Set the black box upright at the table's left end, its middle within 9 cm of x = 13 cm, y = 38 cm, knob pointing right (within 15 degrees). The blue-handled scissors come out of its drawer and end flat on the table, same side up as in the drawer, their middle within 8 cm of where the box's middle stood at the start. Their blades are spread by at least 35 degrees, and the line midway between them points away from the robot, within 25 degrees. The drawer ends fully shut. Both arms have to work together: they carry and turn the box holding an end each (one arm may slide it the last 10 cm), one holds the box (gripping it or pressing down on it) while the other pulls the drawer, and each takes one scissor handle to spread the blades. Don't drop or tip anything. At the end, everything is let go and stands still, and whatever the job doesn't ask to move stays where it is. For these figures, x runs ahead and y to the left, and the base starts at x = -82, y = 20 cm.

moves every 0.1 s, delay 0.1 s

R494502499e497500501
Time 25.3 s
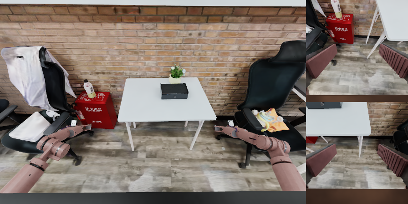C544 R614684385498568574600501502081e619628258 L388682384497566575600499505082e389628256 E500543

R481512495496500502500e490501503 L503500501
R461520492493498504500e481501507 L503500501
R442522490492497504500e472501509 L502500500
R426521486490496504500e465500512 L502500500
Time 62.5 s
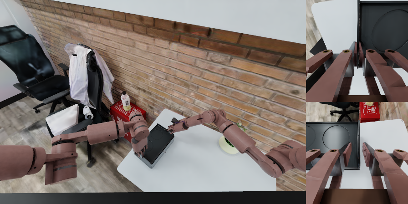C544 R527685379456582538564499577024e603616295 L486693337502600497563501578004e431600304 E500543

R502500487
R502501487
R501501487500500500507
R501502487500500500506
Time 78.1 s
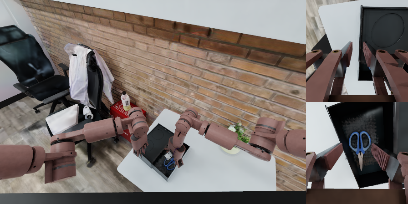C544 R529694330497600501443498582060e590606304 L487686336502600497563501578023e430600305 E500543

R498500500500496498500
R497499501
hold
hold
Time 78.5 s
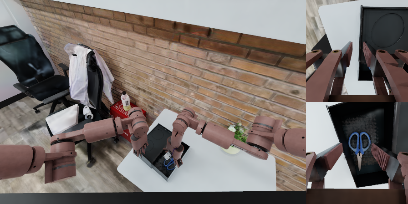C544 R528694330500600501440499580060e588604305 L487686336502600497563501578023e430600305 E500543

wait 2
R500503502500499500493
R500506504500498500493
R500507505500499500487
R500507505500499500487
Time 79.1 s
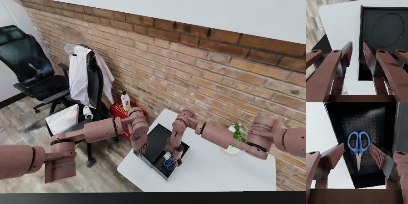C544 R529697331500600501438499579051e587604305 L487686336502600497563501578023e430600305 E500543

R500510503500499500487
R500513501500500500487
R500511500500500500487
R500511499500500500490
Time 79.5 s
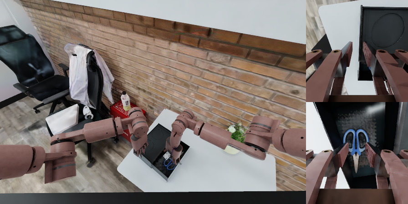C544 R528701333499600502437498578031e585604304 L487686336502600497563501578023e430600305 E500543

R500513499500500500495
R500514499
R500508499
R500505500
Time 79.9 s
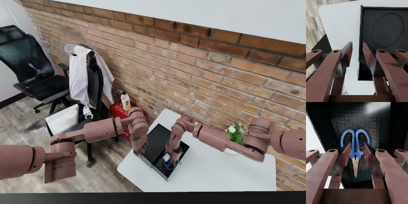C544 R528705333499600502437498578027e584604303 L487686336502600497563501578023e430600305 E500543

R500506501
R500507500
R500507499
R500504499
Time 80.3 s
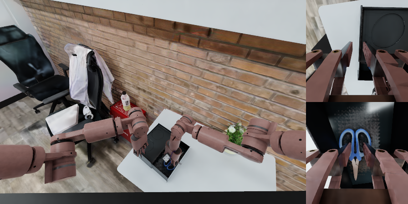C544 R528708334499600502437498578027e582604302 L487686336502600497563501578023e430600305 E500543

hold
R500500500499500499493
R500500500499500499493
R500500500500500500493
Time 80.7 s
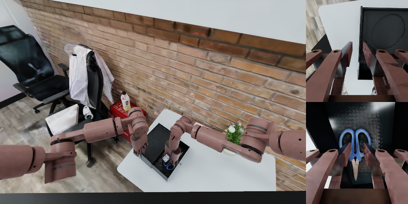C544 R528708334500600501437499578025e581604302 L487686336502600497563501578023e430600305 E500543

R500500500500501500487
R500500500500501500488
R500500500500500501489
R501500500500500500493
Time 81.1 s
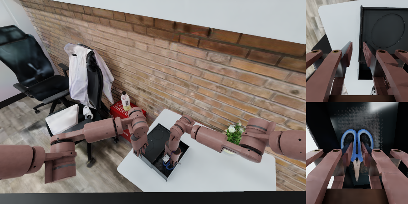C544 R527709333499600501437499578019e581604302 L487686336502600497563501578023e430600305 E500543

R500500500500500500493
R499494500500500500493
R500488500
R500486500
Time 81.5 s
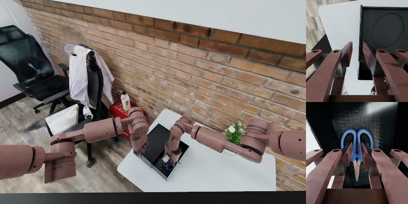C544 R528707332500600501437500578019e581604302 L487686336502600497563501578023e430600305 E500543

R501487500
R500487501
R500486501
R500486501
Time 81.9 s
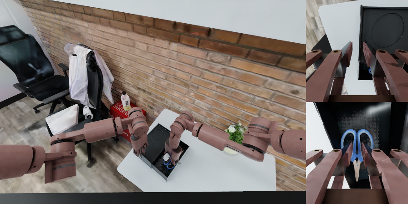C544 R528701332500600501437500578019e584604304 L487686336502600497563501578023e430600305 E500543

R500487501
R500487500
R500487500
R500486500
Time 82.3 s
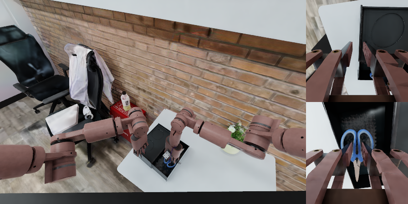C544 R528695332500600501437500578020e585603305 L487686336502600497563501578023e430600305 E500543

R500486500
R500493501
hold
hold
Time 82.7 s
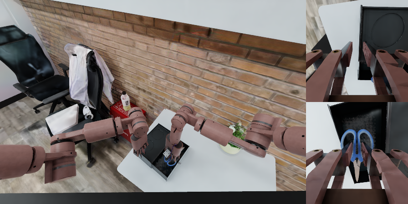C544 R528691332500600501437500578020e586603306 L487686336502600497563501578023e430600305 E500543

hold
B500496494
B498492488
B497488483
B496485482
B496484480
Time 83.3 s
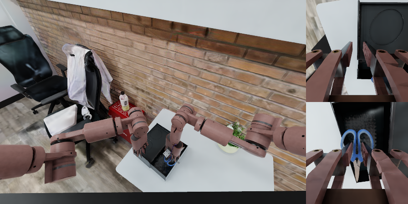C544 R528691332500600501437500578020e586603306 L487686336502600497563501578023e430600305 E500543

B495484480
B495484480
B495484480
B496484480
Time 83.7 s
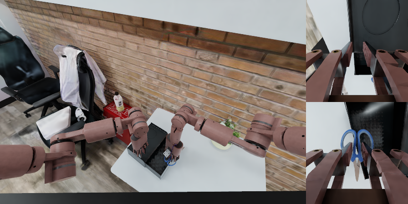C544 R528691332500600501437500578020e586603306 L487686336502600497563501578023e430600305 E500543

B496485479
B496485479
B496485479
B496484479
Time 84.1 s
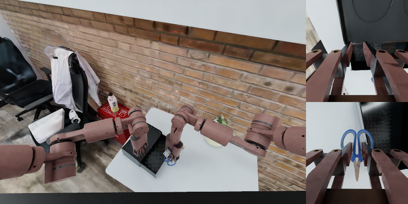C544 R528691332500600501437500578020e586603306 L487686336502600497563501578023e430600305 E500543

B496484480
B495484480
B495484480
B495485480
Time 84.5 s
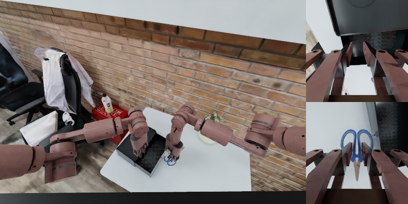C544 R528691332500600501437500578020e586603306 L487686336502600497563501578023e430600305 E500543

B496485479
B496485479
B496485479
B496484479
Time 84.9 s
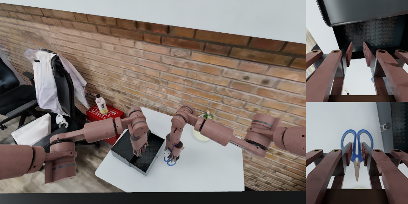C544 R528691332500600501437500578020e586603306 L487686336502600497563501578023e430600305 E500543

B496484480
B496484480
B496484480
B496485479
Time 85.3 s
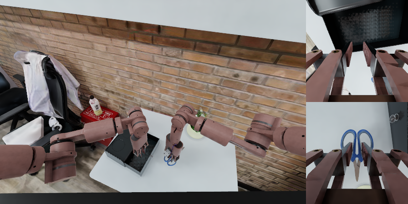C544 R528691332500600501437500578020e586603306 L487686336502600497563501578023e430600305 E500543

B496485479
B496485479
B497488485
B498492491
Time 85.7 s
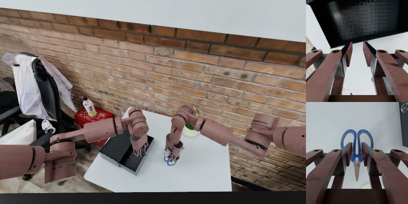C544 R528691332500600501437500578020e586603306 L487686336502600497563501578023e430600305 E500543

hold
hold
hold
hold
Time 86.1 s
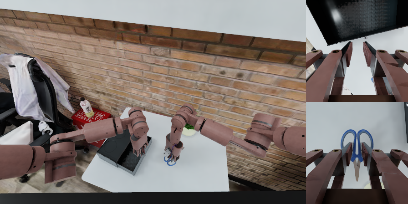C544 R528691332500600501437500578020e586603306 L487686336502600497563501578023e430600305 E500543

hold
R502505500500495500480 L503505498499495498500
R503509500500489500490 L506509495498490495500
R503509500500490500490 L505509494497491496500
R504510500500490500490 L504510495497491496500
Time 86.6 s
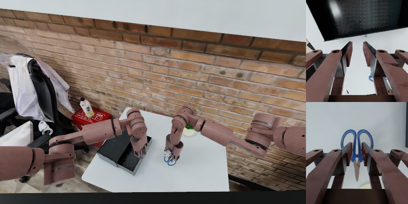C544 R528693333500600501430499571019e587603306 L488688335507600495555500583023e429602304 E500543

R505511500500488500490 L505511495497489495500
R504509500500490500490 L503510495497491496500
R504509500500491500490 L502511497498495497500e493503501
R504510500500489500490 L501514498499497498500e495501502
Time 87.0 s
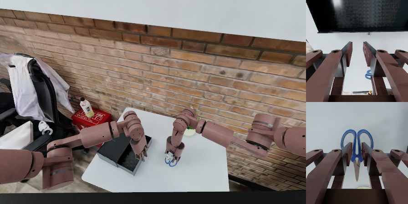C544 R529697333499600502419498558019e588603306 L490692333514599493543500590023e426605302 E500543

R504509500500490500490 L499512499500498500500
R503509500500491500490 L498512500
R503510500500490500490 L498513500
R504509500500490499490 L498513500
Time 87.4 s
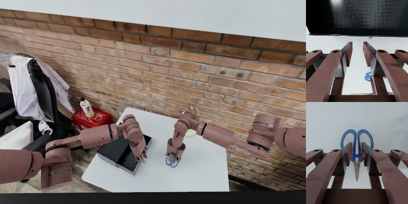C544 R531702333499600502410498543019e589604306 L489699334515599493540500591023e425606302 E500543

R503505500500494499490 L498508500
R502506500500493500490 L495505502
R503510501500489500490 L491507504
R503509500500491500490 L492506504
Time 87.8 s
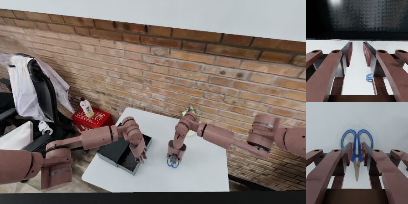C544 R533706334500600502405499530019e589604305 L488702334515599493541500591023e425606302 E500543

R502506500500496500490 L491503504
R501505500 L488500505
R501505500 L487500506
R500503500 L492501504
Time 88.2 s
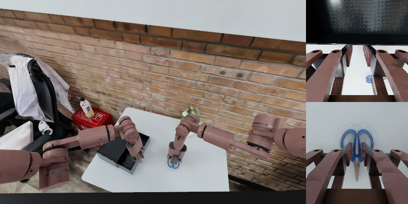C544 R534708334500600502404499527019e589604305 L483703336515599493541500591023e421607302 E500543

R500503500 L492500503
R500504500 L488500505
R500505499 L487501506
R500503499 L492500503
